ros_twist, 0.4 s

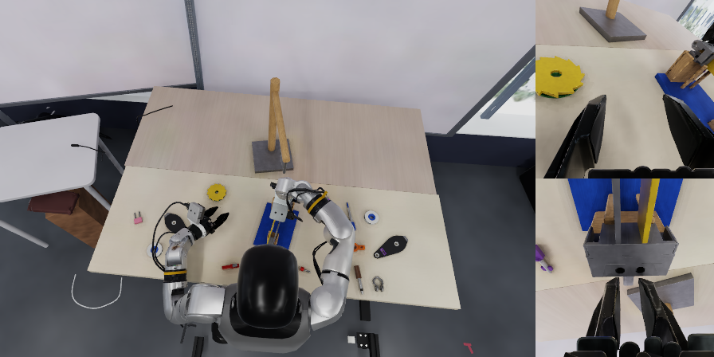R 368 -41 109, 33 -5 -94, 23 97 3, 17. L 309 171 70, 76 -59 -27, -49 -80 36, 49. Camera -91 8 1041, 49 1 -87, 7 -100 2

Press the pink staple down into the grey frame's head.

right_twist: {linear: {x: -0.066, y: -0.031, z: 0.026}, angular: {x: 0.42, y: 0.12, z: -0.32}}
right_gripper: {position: 0.016}
left_twist: {linear: {x: -0.051, y: 0.264, z: -0.031}, angular: {x: 0.38, y: 0.43, z: 0.78}}
left_gripper: {position: 0.050}
